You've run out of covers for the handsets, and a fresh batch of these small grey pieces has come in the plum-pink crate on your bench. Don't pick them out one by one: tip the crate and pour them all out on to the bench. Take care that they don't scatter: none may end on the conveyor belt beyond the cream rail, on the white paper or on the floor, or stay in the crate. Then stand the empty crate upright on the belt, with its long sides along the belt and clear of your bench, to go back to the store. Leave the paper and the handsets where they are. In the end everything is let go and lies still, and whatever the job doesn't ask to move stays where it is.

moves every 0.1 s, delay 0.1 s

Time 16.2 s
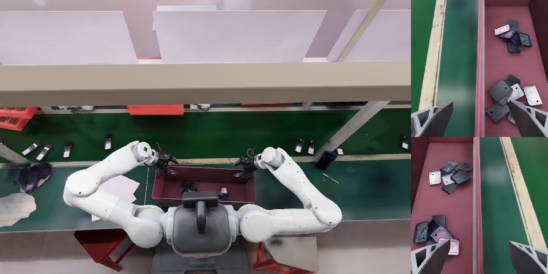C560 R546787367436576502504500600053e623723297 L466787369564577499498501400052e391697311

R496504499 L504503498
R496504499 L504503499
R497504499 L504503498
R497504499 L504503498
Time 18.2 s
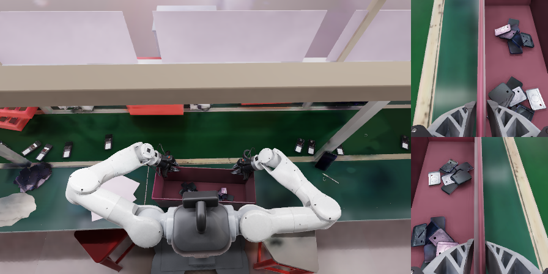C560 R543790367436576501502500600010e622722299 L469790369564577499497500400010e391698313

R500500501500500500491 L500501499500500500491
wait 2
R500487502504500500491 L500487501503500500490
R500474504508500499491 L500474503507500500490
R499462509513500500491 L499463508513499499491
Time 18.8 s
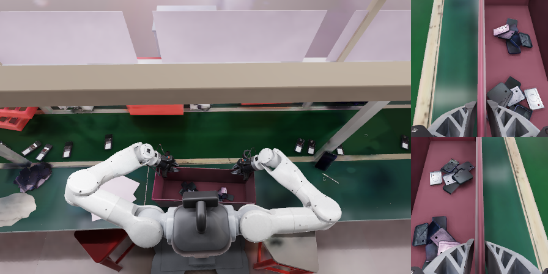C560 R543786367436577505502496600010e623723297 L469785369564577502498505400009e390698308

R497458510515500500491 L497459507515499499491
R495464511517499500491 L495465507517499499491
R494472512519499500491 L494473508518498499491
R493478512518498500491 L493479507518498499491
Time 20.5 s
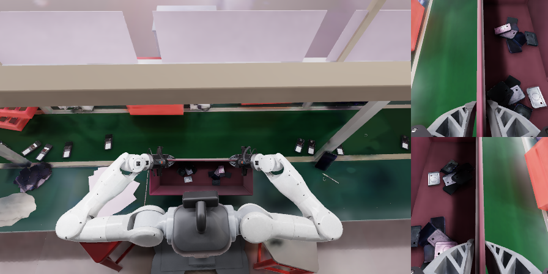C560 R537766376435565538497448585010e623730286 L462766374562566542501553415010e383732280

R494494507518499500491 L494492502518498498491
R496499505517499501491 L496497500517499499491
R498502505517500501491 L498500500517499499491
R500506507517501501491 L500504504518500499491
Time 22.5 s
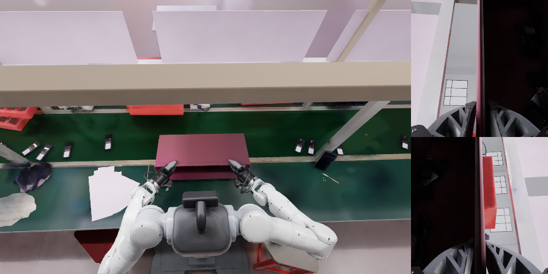C560 R540782381432505573500400506010e620739276 L466782377561505579499600495009e413770248

R506502499511500500491 L506503497510499499491
R509499495517500500491 L509500494517500499491
R507500497511501500491 L506501495510500498491
R505498495511501501491 L505499494509500498491
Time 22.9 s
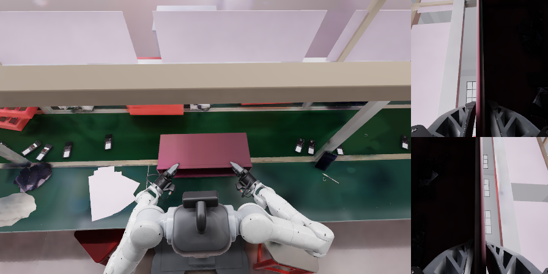C560 R542784379432494573500400492010e619743277 L468784375561494579498600509010e417772248

R506495491515501501491 L506495489515500499491
R506497492512501501491 L505498490512500499491
R504499491510501501491 L503498490510500499491
R503499489511501501491 L502498488511500499491
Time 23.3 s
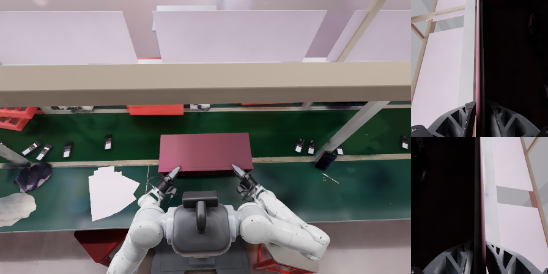C560 R544784375432480570501403474010e616749274 L470784371561481577497596526010e419773247

R502500488511501501491 L502500487511500499491
R501500492508501501491 L501499491507500499491
R501500492508501501491 L501499491507500499491
R501499488510500500491 L501499487509500499491
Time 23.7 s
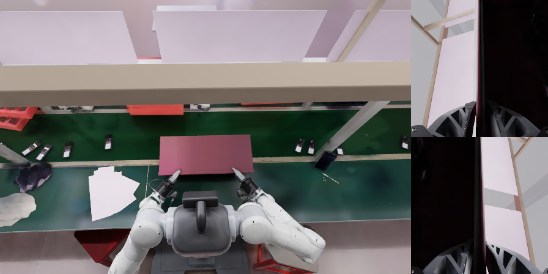C560 R545785370432471567502408462010e614753272 L471784366561472574497592538010e420774247

R501500488508500501491 L500501487508500498491
R500501488508501501491 L500501487508500499491
R500502488509501501491 L500501488509500499491
R501502489509501501491 L500502488509500499491
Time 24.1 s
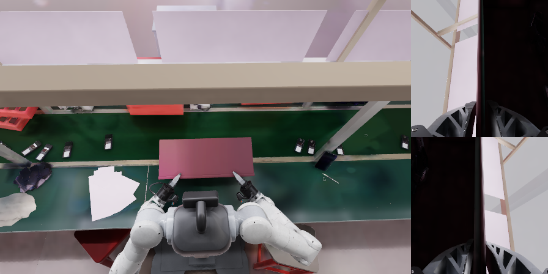C560 R545786364432462563502413450010e611758270 L471786360561462570497587550010e422775247

R501501489509500501491 L500501489509500499491
R501501489508500501491 L500501489508500499491
R500501490508501501491 L500500490508500499491
R500497490508501501491 L500496490508500499491
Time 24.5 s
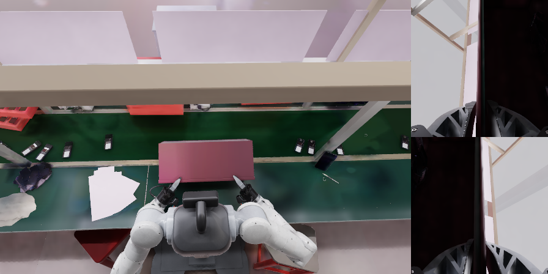C560 R545788360432456559503419442010e608762269 L471788356562456565497581558010e423776248

R500492490508501501491 L500492490508500499491
R500489489509500501491 L500489489509500499491
R501489489509500500491 L500488489509500500491
R500493494505500500491 L500492494505500500491
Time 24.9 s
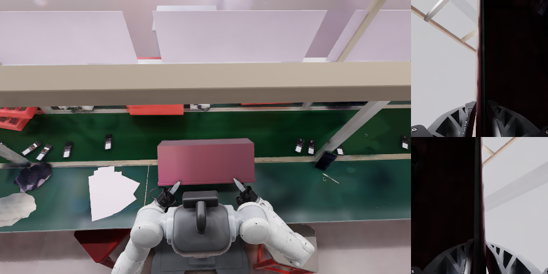C560 R545784356433449553503426433010e606764268 L471785352562449560496574567010e423776248

R500497497e496502495 L500495498
R500498498e496502495 L500496499
R500498498 L500496499
R499491511492500501491 L499489511493500499491
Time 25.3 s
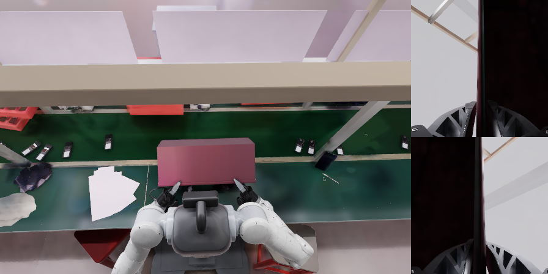C560 R546784357433450555503424435010e607762267 L471784353562451562496576565010e422775247

R498484523484500501491 L498482523485500499491
R498484518487499500491 L499482519488501499491
R499489511491499499491 L499488512492501499491
R499493510492499499491 L499491511493500499491
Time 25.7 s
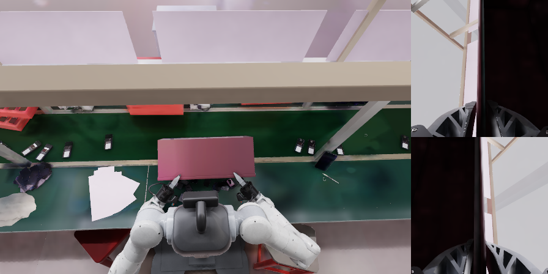C560 R545779365433461563502414449010e611756268 L471780360561462569497586550010e420773246

R498493511492499500491 L498490512493500500491
R498494509493500500491 L498491511494500500491
R498494509494500500491 L498492511494500499491
R498495511493499500491 L498493513493500499491
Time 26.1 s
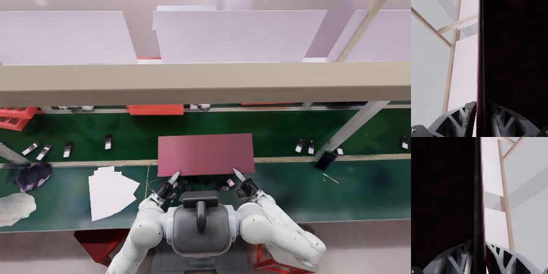C560 R544778369433468567502409458010e614751269 L470778365561469573498591541009e418772246

R498494512493499500491 L498492513493500500491
R497493512493499500491 L497491513494500500491
R497494511493499500491 L497492513495499500491
R498495511493500500491 L498493513495499500491
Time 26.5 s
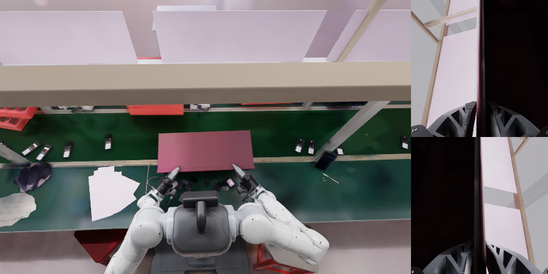C560 R544776375432478570501404471010e616747272 L470777371561478576498596529009e417771247

R497496512493500500491 L497493514494500499491
R497495513493499500491 L497493515493500499491
R498494513493499500491 L498493515494500500491
R497494512494499500491 L497493514495500500491
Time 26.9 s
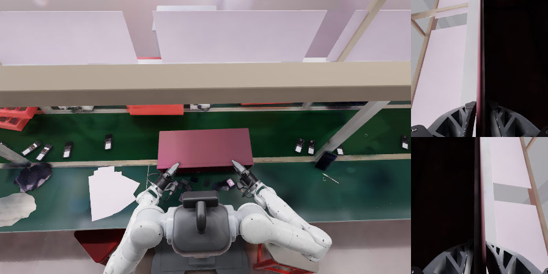C560 R543776380432486572500402481010e618745274 L469776376561486578499598519009e416772249

R497496512494500500491 L496494514494500500491
R497496513494500500491 L496494515494499500491
R497495514494499500491 L497494516494499500491
R497495515493499500491 L497495516494500500491
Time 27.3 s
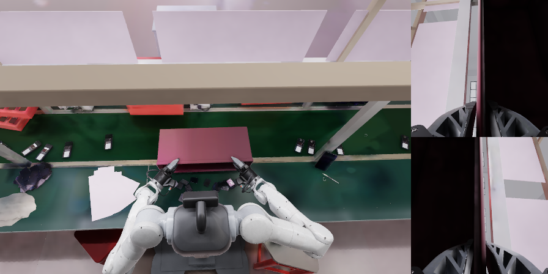C560 R542776385432495574500400493010e619742278 L468776381561495579499600507009e414773253

R496494514494499500491 L496494516495500500491
R495485523490500500491 L495484524490499500491
R494476532484500500491 L494476533484499499491
R493465535484499500491 L493464536484500500491
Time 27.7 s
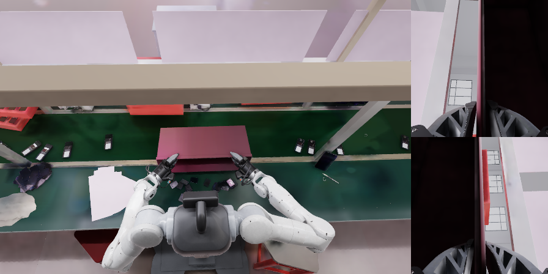C560 R540774394433510573500401513010e621737285 L466774390560510579501599487009e409774263

R493463535484499499491 L493462536485500501491
R492463535485499498491 L492463536485500501491
R492465534485498498491 L492467536484499500491
R493470533484498497491 L493472535484499500491
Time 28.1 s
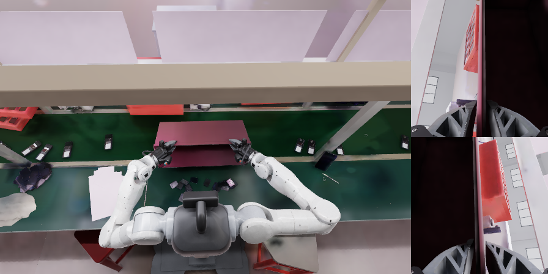C560 R538762408433530568501409541010e621720300 L464762403561530573502592460009e402772285

R492474533484498497491e479435544 L492475535483499500491
R494484520492498497491e485462526 L494484523491500501491
R497492508501498497491 L496492510
L499500502
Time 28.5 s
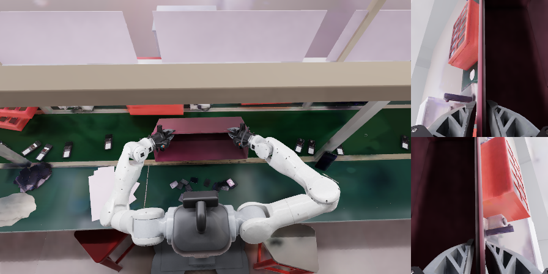C560 R536756416433541562497415553010e616703311 L462755412561540568503585447009e400767302

hold
hold
hold
hold
R499500507496500500491 L498502506496499500491
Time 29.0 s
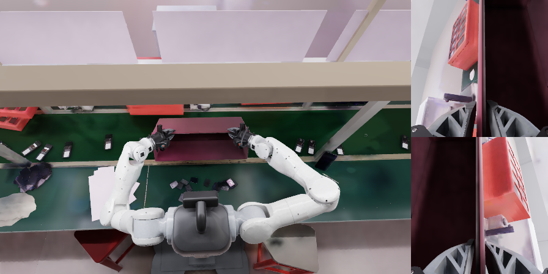C560 R536756416433541562497415553010e616702313 L462755412561541568503585447009e400767304

R498502512492500500491 L497503512492499500491
R497502515491500500491 L497502515491500500491
R497502515491500500491 L497502515491500500491
R499502511494500499491 L498502510494500500491
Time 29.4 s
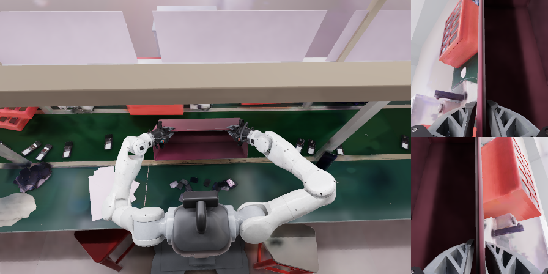C560 R534757420432549556497423564010e612697318 L460757417561548562503578437009e402765310

R499503511495500499491 L498503510494500500491
R499505513492500499491 L499506511491500500491
R499505515491501499491 L498505513491499500491
R499506515492501499491 L498505514491499500491
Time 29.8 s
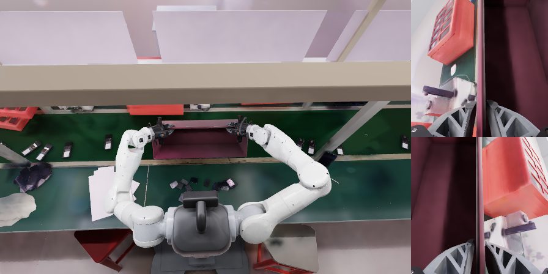C560 R533759425433556549496431573010e606694326 L459759422561555556504569428009e404762318

R500505512494500500491 L499504511493500500491
R500506511493500500491 L499505510493500500491
R500508512492501500491 L499508510492500500491e501486514
R500509514492501499491 L499508512491500499491e500483515
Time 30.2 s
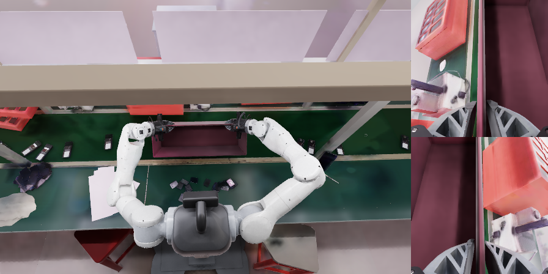C560 R533761429433560544496438579010e601693331 L459761426562560551504562422009e406758324

R499509513492500499491 L498508512491500500491
R500509512493500499491 L499507510492500500491
R500510511493501500491 L499508509493500500491
R500512511492501500491 L499510509492500500491
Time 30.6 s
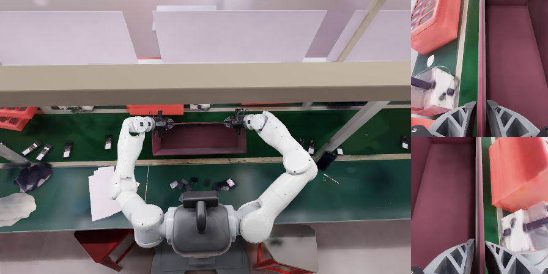C560 R532764433434565537495447585010e595695338 L458764430562565544505553415009e407753330

R501512512492500500491 L500510510492500500491e504482514
R501511511492500499491 L500510510492500500491e503481513
R499511510493501499491 L498509508493500501491
R500509507495501500491 L499506506495500500491
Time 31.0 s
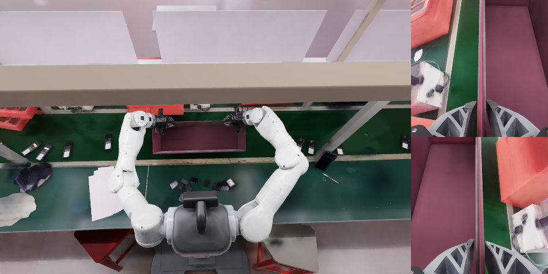C560 R531768438434569530495457590010e589698344 L457768435562569537505544410009e410748335

R501509505495501500491 L500507503496501500491
R502510504496500500491 L501508503496501500491
R502510505496500499491 L501508503496500500491e501488506
R502509504496501499491 L501507502496500500491e499487505
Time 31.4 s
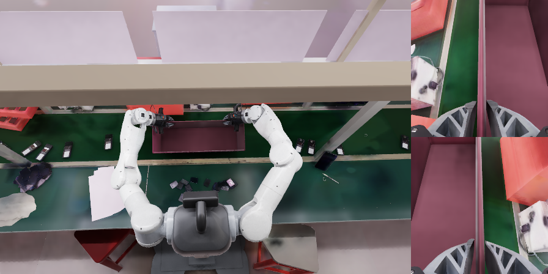C560 R531771439434571526495462592010e585701348 L457771436563570533505538408009e412745338

R500508503497501500491 L499506502497500501491
R501507502497501500491 L500505502497501500491
R502507502497500500491 L502505501497501500491
R502506503497500500491 L501504501497500500491
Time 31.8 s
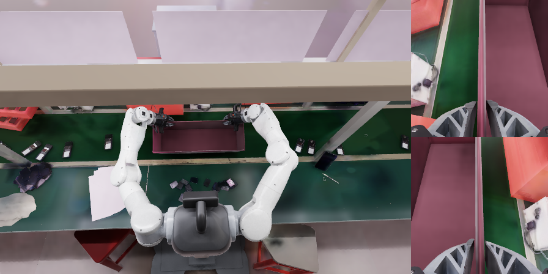C560 R531773441434572523495465594010e583703350 L457774438563572530505535406009e413742340

R502506502 L501504501
R502506502498501500491 L501504501498501500491e500491503
R502505502497501500491 L501504500497501500491e500490503
R501505502 L500504500
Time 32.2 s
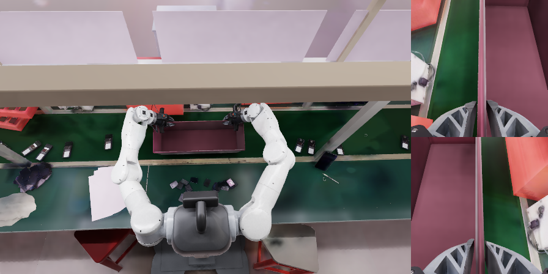C560 R531775441434572521495468595010e581706352 L457775438563573528505532405009e414740342

R502505502498500499491 L501504501498500500491
R503505502497500499491 L502505501
R502505502 L501504501498500500491
R501506501498501500491 L500504500497501500491
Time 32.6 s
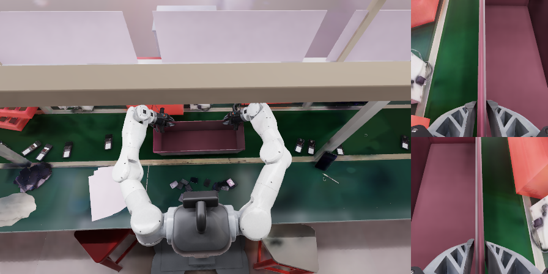C560 R531777443435573519495470595010e578709354 L457777439563573526505530405009e416738343

R501506501497501500491 L501504500e504490505
R502505501 L501504500e501491503
R501504500 L499504499
R501502499e495499502 L500503499
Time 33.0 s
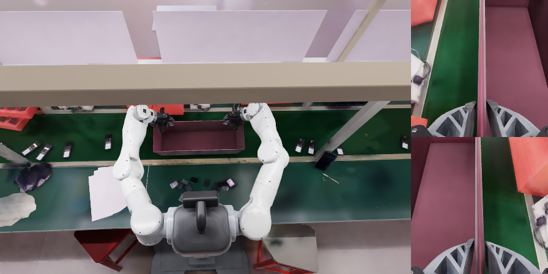C560 R531778443435573518495472596010e577710355 L457778440563573525505529404009e417736344

R501502499e495498502 L500502498
R501502499 L500502498
R501502499 L501502498
R502502499 L501502498
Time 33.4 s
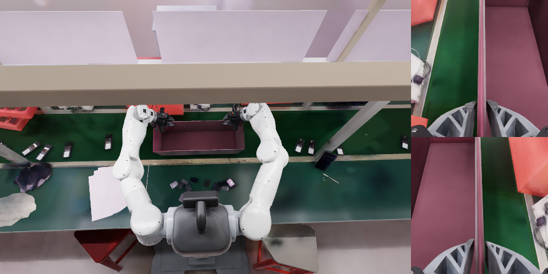C560 R531778443435573518495472596010e576709355 L457778440563573525505529404009e417736344

R502502499 L501502498
R501501499 L501502498
L500502499
hold
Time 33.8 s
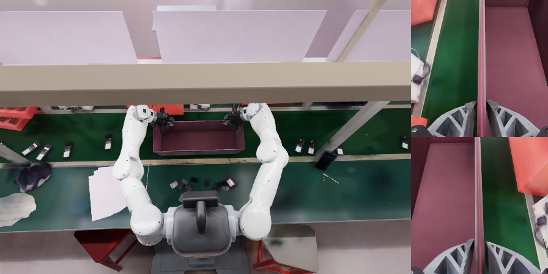C560 R531778443435573518495472596010e576709355 L457778440563573525505529404009e417736344

hold
R501503506502500498508 L500504505501499502508
R501505511504501496500 L499506510503499504500
R501506515506502496500 L499507514505498504500
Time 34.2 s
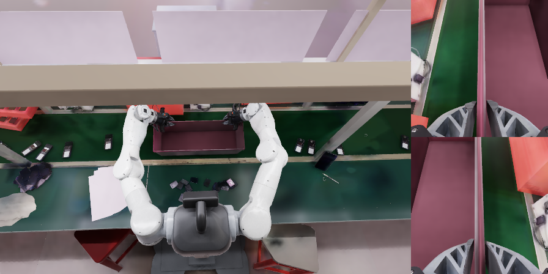C560 R531779445437574521495470595011e575710355 L457779442561575527504531405011e418736345

R500506514506501496508 L499507514506498504508
R500505512505501497500 L499505512505499503500
R500505511504501497508 L499506511504499503508
R500506511505502497500 L499506512505498503500
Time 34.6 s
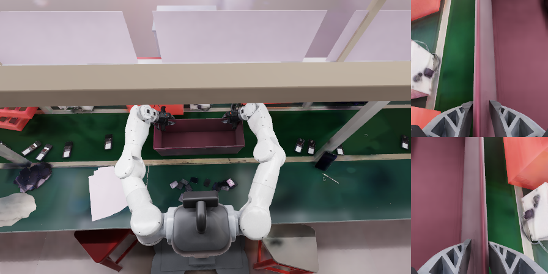C560 R531781450440576527495463593016e573710356 L456781446557576533504537407015e419736346

R500506511505502497508 L499506511505498503508
R500506509504501497508 L500506510504499503500
R500506508503501497500 L500506509504499502508
R500505507503501498508 L500505508503499502500
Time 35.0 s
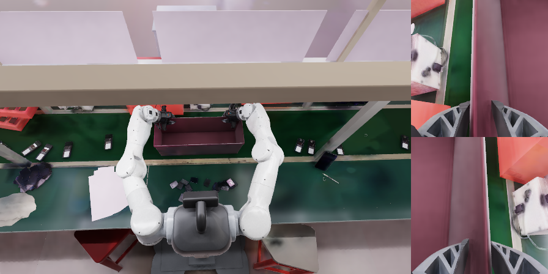C560 R531783454444576533496457590020e571711357 L456783450553576538504543410019e420736346

R500504506 L500504507503499502508
R500504505502500498500e492499502 L500504506503499502500
R500505505503501498508e492498502 L500504506503499501500
R500504505502501498500 L500504505502499501508
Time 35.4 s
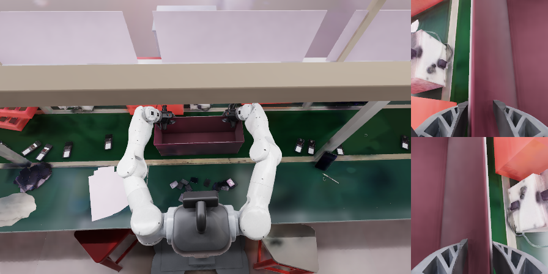C560 R531784457446575537496453588022e569711357 L456784453550576542504546411022e421737346

R500504504502500499500 L500503505502499501500
R500504504502501498508 L500503505
R500504504 L500503505502499501500
R500503503501500499500 L500503504502499501508
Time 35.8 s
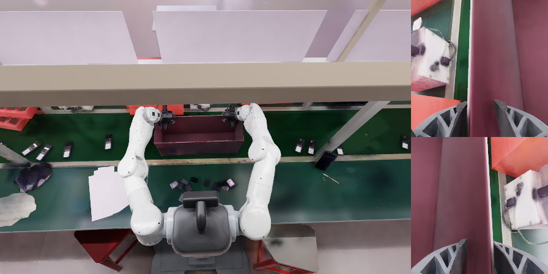C560 R531785458448576540496452587023e568711358 L455785454548576544504548413023e421737346

R500504503502500499500 L500503504502499501500
R500504503 L500504505502499501500
R500504503502501499508 L500504505502499501500
R500504504 L500504505502499501500
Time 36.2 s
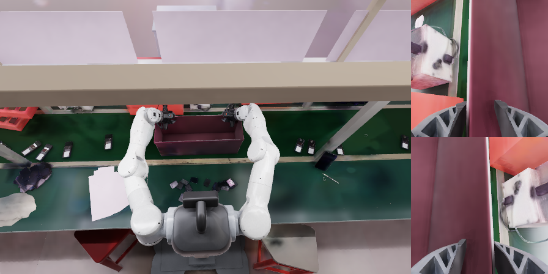C560 R531787460449575542496449586024e567712358 L455787456546575547504551414025e422738347

R500503503501501498500 L500503504502499501508
R500504503e493499501 L500503505
R500503502501500499500 L500503504502499501500
R499502501 L500502502
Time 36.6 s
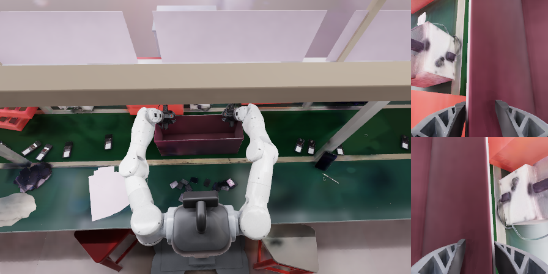C560 R531788462451575544496447585025e566712358 L455787458545575549504553415026e422738347

hold
hold
hold
hold
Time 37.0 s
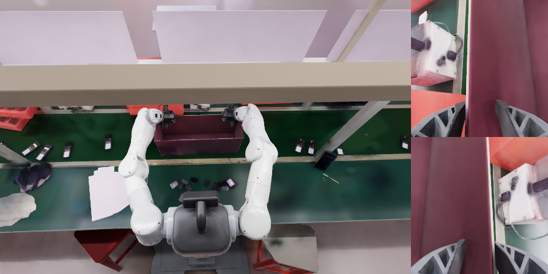C560 R531788462451575544496447585025e565712358 L455788458544575549504553415026e422738346

R499501500500500500540 L500501501500500500540
R499501500500500500540 L500501501500500500540
R500501499500500500540 L500499501500500500540
R500500499500500500523 L500499501500500500521
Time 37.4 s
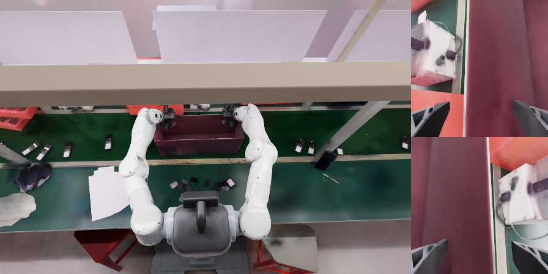C560 R531788462451575545496447585070e565712358 L455788458544575549504553415071e422738347

R500500499500500500510 L500499501500500500508
hold
hold
hold
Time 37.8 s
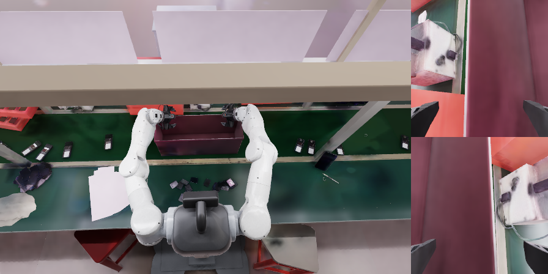C560 R531788461451575544496447585079e566709358 L455788458544575549504553415078e420738346

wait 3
R507481493 L493480492
R514461486 L486461485
R519445487 L483449485
R519443487 L485449485
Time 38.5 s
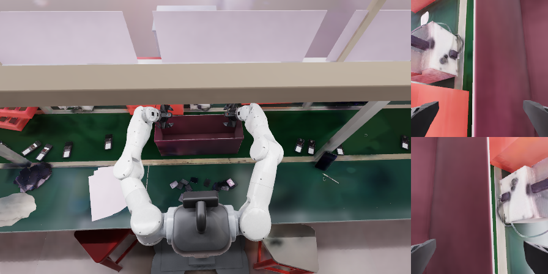C560 R536777457451575544496448585079e570701354 L450776453544576548504552415078e415735343

R519445486 L484449484
R519446486 L484449484
R511466492 L491469492
R503486499e508496494 L498489499
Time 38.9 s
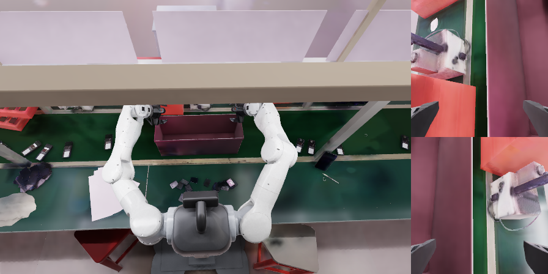C560 R542758452451575545496447585079e577690347 L445758447544575549504553415078e408731339

Re505503499
hold
R501502499
hold
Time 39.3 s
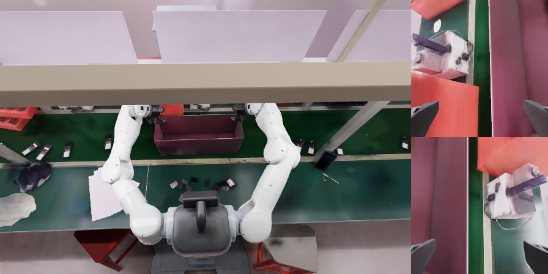C560 R542758452451575545496447585079e578689346 L445758447544575549504553415078e408730339

hold
hold
hold
hold
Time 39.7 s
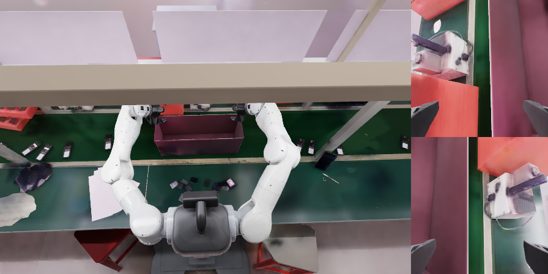C560 R542758452451575545496447585079e578689346 L445758447544575549504553415078e408730339

hold
hold
hold
hold
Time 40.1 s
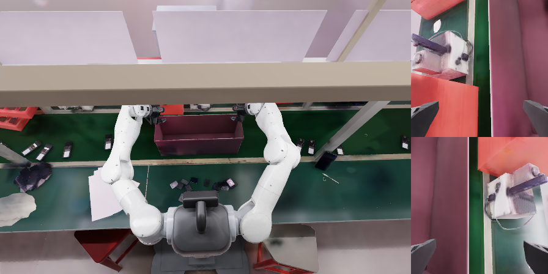C560 R542758452451575545496447585079e578689346 L445759447544575549504553415078e407730339

hold
hold
hold
hold
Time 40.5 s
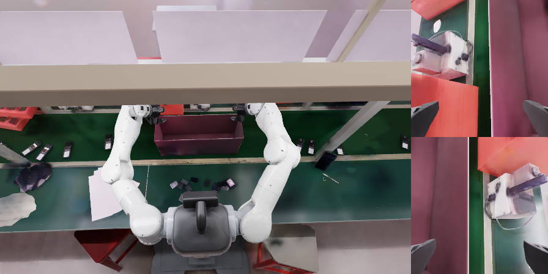C560 R542758452451575545496447585079e578689346 L445759447544575549504553415078e407730339

done
